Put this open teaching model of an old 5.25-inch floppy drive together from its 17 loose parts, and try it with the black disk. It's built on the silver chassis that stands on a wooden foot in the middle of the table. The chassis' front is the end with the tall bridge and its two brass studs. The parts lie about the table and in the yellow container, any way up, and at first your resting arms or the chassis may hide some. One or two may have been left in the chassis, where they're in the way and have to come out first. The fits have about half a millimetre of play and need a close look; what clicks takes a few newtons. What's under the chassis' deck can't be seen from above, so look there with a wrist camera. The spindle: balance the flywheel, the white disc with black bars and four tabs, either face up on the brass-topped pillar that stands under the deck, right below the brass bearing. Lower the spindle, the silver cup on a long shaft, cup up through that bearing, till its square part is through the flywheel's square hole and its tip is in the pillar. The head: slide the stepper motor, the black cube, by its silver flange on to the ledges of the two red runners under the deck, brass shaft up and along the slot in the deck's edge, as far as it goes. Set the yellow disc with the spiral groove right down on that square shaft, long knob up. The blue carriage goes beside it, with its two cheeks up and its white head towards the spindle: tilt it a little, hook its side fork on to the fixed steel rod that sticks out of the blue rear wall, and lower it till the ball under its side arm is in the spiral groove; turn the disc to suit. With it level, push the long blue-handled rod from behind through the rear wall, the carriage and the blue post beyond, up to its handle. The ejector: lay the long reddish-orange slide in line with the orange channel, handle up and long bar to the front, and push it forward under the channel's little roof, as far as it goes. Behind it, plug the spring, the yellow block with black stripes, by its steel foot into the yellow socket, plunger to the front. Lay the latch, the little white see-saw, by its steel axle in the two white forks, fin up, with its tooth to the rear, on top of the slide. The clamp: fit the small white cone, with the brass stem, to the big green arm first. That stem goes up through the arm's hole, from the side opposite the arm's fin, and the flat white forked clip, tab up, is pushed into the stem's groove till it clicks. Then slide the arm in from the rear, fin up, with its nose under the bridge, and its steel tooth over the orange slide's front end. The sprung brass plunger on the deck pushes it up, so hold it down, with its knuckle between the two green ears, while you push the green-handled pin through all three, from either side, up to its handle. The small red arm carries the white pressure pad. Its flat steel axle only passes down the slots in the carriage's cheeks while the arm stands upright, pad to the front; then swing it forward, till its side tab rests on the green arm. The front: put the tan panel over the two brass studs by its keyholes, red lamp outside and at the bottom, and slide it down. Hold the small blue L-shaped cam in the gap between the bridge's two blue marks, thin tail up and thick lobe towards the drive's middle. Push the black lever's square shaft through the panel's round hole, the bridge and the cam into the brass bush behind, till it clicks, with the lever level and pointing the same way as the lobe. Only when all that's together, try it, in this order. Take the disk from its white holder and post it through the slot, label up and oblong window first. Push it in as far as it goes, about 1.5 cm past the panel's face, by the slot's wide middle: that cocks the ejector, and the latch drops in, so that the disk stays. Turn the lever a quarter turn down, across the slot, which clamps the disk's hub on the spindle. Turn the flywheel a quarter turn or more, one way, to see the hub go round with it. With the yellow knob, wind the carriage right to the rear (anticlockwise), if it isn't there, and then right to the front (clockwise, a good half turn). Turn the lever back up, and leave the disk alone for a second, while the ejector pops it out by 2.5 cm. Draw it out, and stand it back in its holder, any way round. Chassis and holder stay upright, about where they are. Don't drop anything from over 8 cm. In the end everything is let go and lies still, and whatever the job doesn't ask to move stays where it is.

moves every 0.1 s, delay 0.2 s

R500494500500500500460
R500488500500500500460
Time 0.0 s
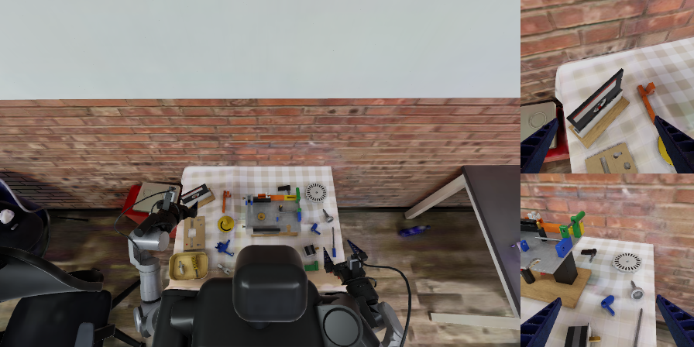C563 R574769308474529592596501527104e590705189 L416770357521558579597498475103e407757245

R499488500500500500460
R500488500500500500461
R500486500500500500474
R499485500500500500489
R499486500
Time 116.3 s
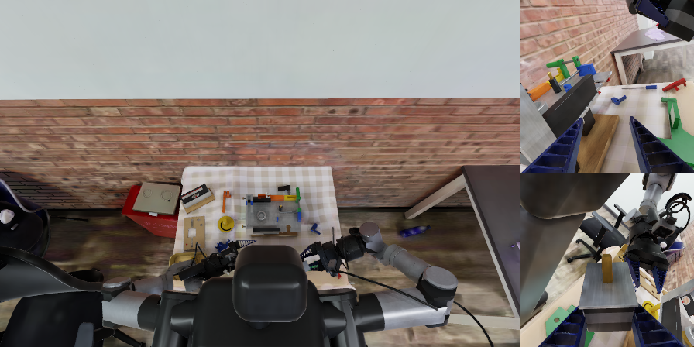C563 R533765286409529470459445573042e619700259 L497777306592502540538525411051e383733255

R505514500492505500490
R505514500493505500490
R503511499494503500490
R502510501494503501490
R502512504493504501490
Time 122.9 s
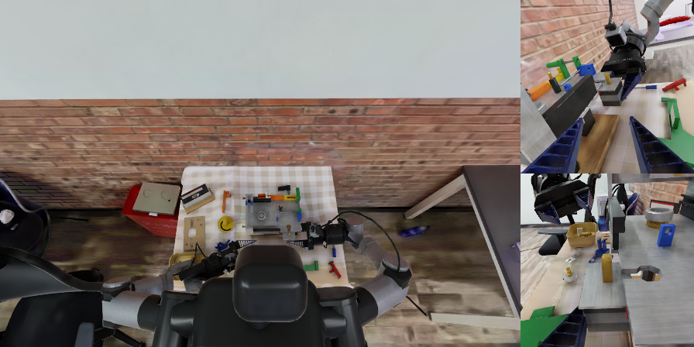C563 R526792321402518499499501600042e604731273 L497777306592502540538525411051e383733255

R500500505
R500500506
R500500507
R500500506
R500500504
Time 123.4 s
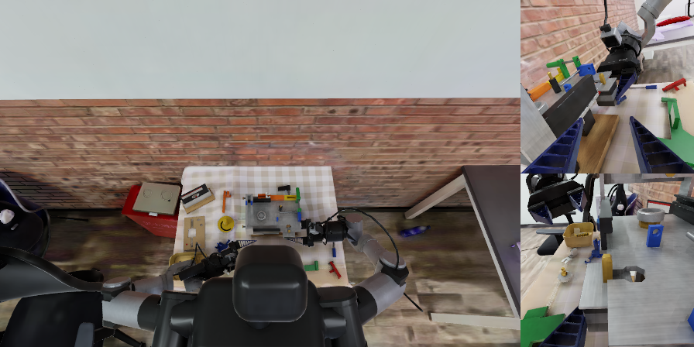C563 R526792324402518499499501600042e603732275 L497777306592502540538525411051e383733255

R500500504
R500500505
R500500505
R500500505
R500500505
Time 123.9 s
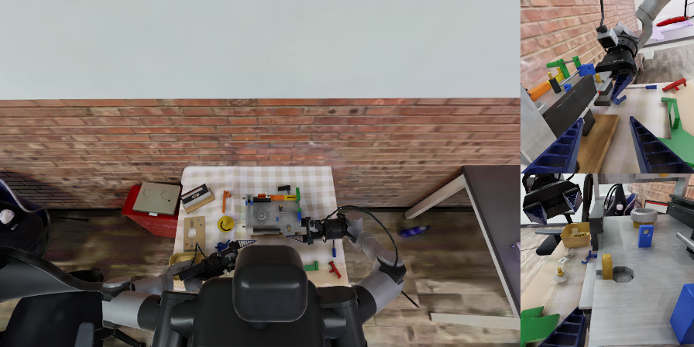C563 R526792326402518499499501600042e601732277 L497777306592502540538525411051e383733255

R500500504
R500500504
R500500504
R500500504
R500500504
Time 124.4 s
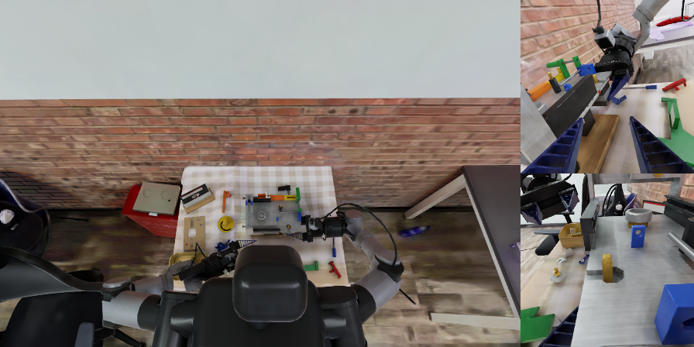C563 R525792328402518499499501600042e600733278 L497777306592502540538525411051e383733255

R500500502
hold
R500500502
R500500502
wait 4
R500500501500500500514
R500500501500500500509
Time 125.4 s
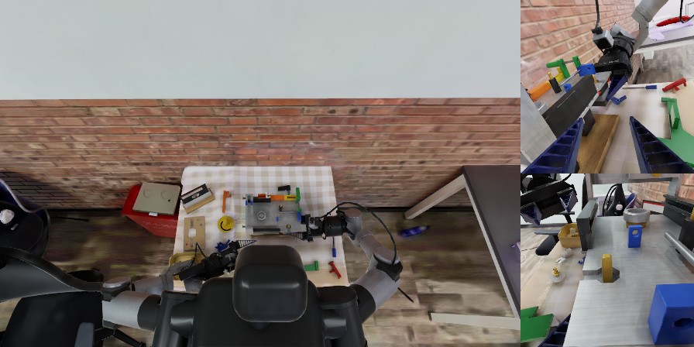C563 R525792328402518498498501600042e599733279 L497777306592502540538525411051e383733255

hold
hold
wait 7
R505499500 L496505499500500503491
R510498500 L492509498499500505491
R513498501 L489511498498499505495
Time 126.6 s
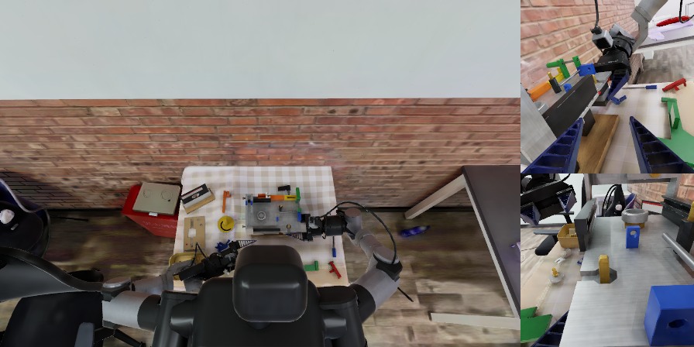C563 R526791329402517498498501600051e599733279 L496777306592504540538526411047e383733254

R513497502 L491510498498499505500
R512497503 L490509500498499506500
R511497503 L488508502497499506500
R510497503 L488509502497499506500
R510496503 L488509501497499506500
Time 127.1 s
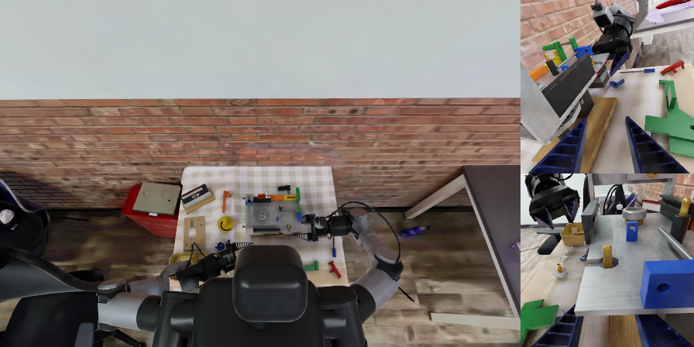C563 R532791328402517498498502600051e600732279 L491783306590515541536526410042e381729253

R510496503 L489508501498499506500
R506497503 L489506504498499506500
R502498503 L488504506497498507500
R501498502 L488503507497498507500
R501498502 L488502507497499506500
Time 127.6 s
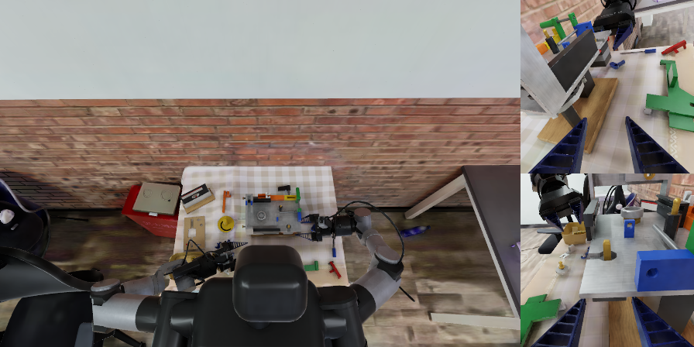C563 R535790328402518498498502600051e600732280 L485787308587528542535525410042e379725252

R501499502 L490503505497499505500
R500499501 L491500507498499505500
L490499509497499506500
L489499510497499506500
L490498510498499506500
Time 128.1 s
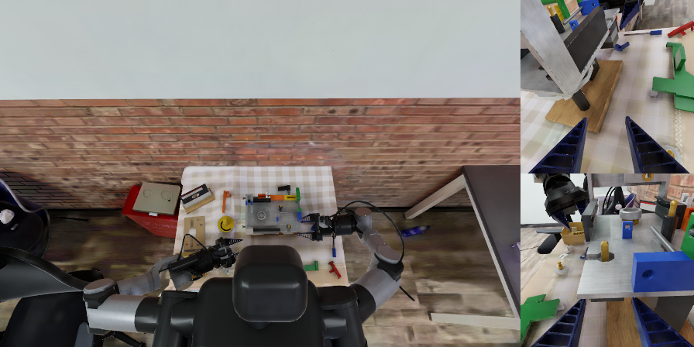C563 R535790329402517498498501600051e600732280 L479788311582539541535523409042e377721252

L490499511498499506500
L494499506498499503500
L495498507498499503500
L492498509497499505500
L491497512498500505500
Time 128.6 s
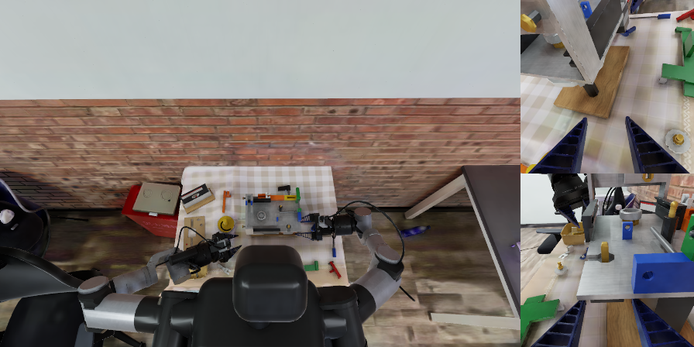C563 R535790329402517498498501600051e600732280 L475788315578548541535521409042e376716254

L491497512498499505500
L490499512497499506500
L493497510498499504500
L493498510498499504500
L491499511497499505500
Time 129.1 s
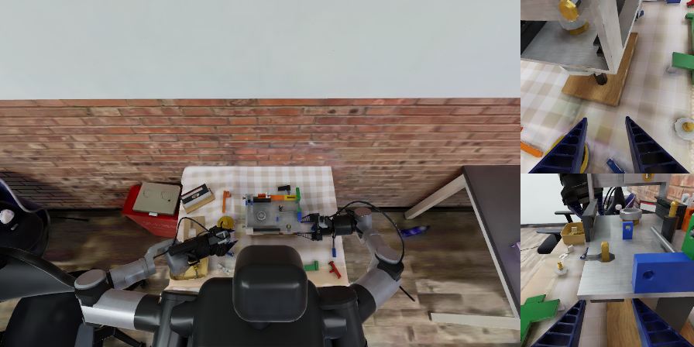C563 R535790329402518498499501600051e600732280 L471787321572557539535520408042e375712259

L490499513497499506500
L490500512497499505500
L491499512497499505500
L491500512498499505500
L491501512498499504500
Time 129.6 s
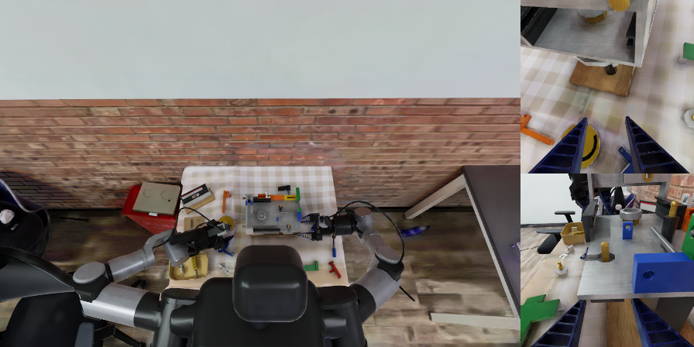C563 R535790329402518498499501600051e600732280 L466787326566565537535516408042e376708264

L490504511496499505500
L490504512496499505500
L491503512497499505500
L490504512497499505500
L493503510497499504500
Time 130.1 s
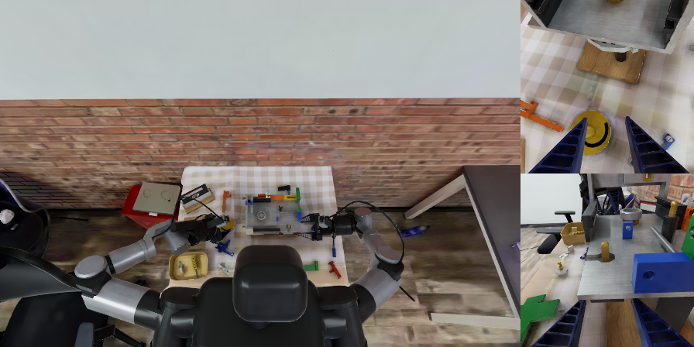C563 R535790329402518498499501600051e600732280 L461789332560573533535513407042e377707269

L493506508497499503500
L493510507496499503500
L492512507496498504500
L493510507497499503500
L492510507497499503500
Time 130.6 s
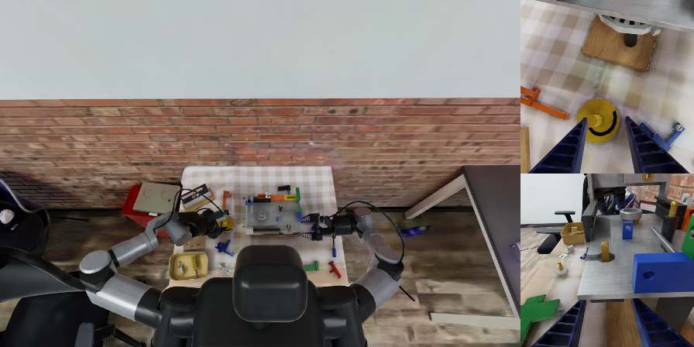C563 R535790329402518498499501600051e600732280 L458792336554579529537509407042e379708273

L492511507497499504500e505510505
L494509506497499503500e505510504
L495509504497499502500
L495509502
L497508501499500501500
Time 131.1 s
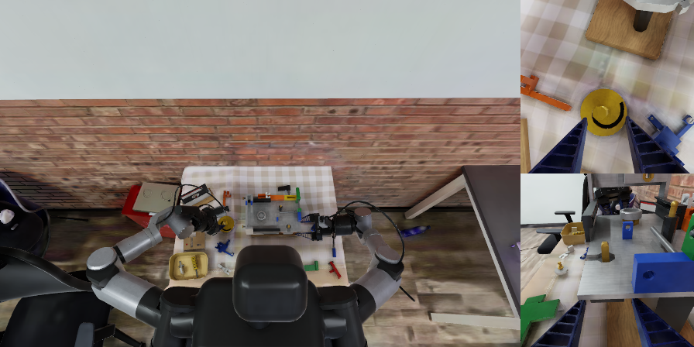C563 R535790329402518498499501600051e600732280 L454798339549583525538506407042e381712276

L497508501498499501500
L497508500
L497506501499500501500
L497506500
L498506500499500501500
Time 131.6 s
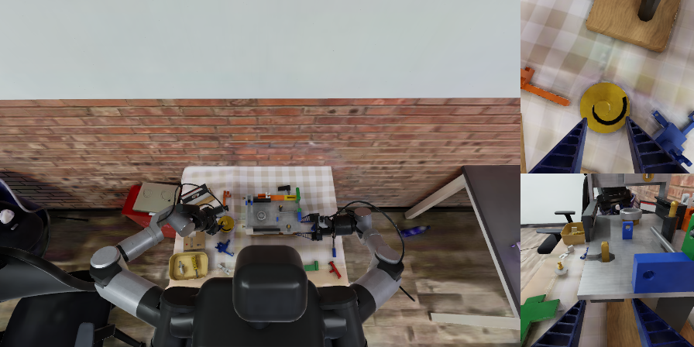C563 R535790329402518498499501600051e600732280 L453801339548584524538504408042e382714277

L498505500
L498505501499500501500
L498505501
L499505500499499501500
L498505500
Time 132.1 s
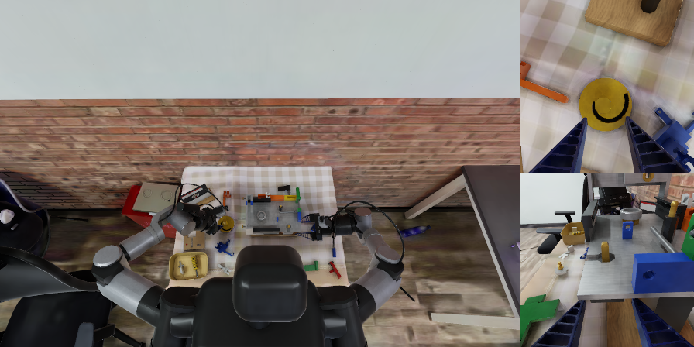C563 R535790329402518498499501600051e600732280 L452804339547585522538503408042e383715278

L498505501
L497505501499500501500
L498505500
L498504500
L499503500499500500500
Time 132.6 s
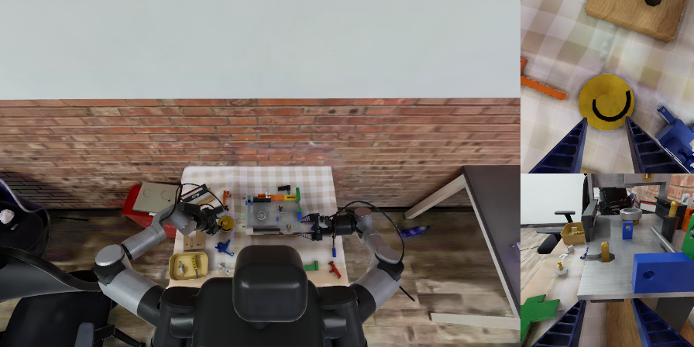C563 R535790329402517498499501600051e600732280 L451806340546586522539502408042e384716278

L500502500
hold
hold
hold
L503506500
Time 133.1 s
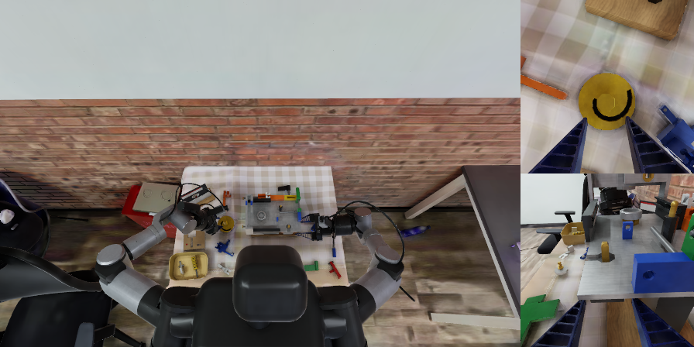C563 R535790329402517498499501600051e600732280 L451807340546586521539502408042e385718279

L506512502499500500500
L507514503
L505512503499499501500
L503509502
L503507502
L502507502
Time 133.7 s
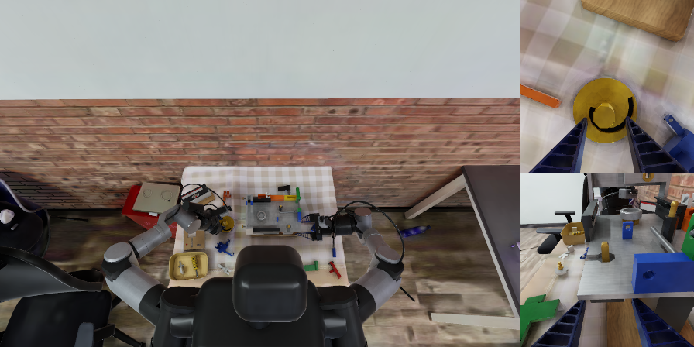C563 R535790329402517498499501600051e600732280 L454813341545587520539500408042e388721281

L503506502
L502505502
L501503502
L501503502
L502504502
